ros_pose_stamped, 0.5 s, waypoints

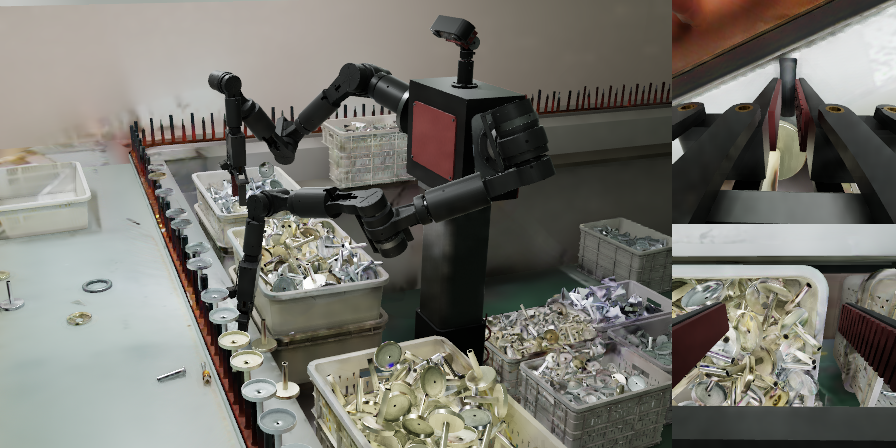R 435 -446 224, -2 -1 -100, -1 -100 1, 86. L 549 25 20, 14 -6 -99, -40 -92 0, 11. Camera 904 1671 935, -33 -88 -34, -94 35 0
right_pose: {position: {x: 0.4347, y: -0.4462, z: 0.2238}, orientation: {x: 1.000, y: -0.006, z: -0.011, w: 0.006}}
right_gripper: {position: 0.0856}
left_pose: {position: {x: 0.5495, y: 0.0251, z: 0.0201}, orientation: {x: 0.976, y: -0.204, z: 0.073, w: 0.016}}
left_gripper: {position: 0.0114}

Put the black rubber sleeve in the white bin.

right_pose: {position: {x: 0.4348, y: -0.4462, z: 0.2238}, orientation: {x: 1.000, y: -0.006, z: -0.011, w: 0.006}}
left_pose: {position: {x: 0.5472, y: 0.0233, z: 0.0419}, orientation: {x: 0.976, y: -0.202, z: 0.074, w: 0.016}}
left_gripper: {position: 0.0048}
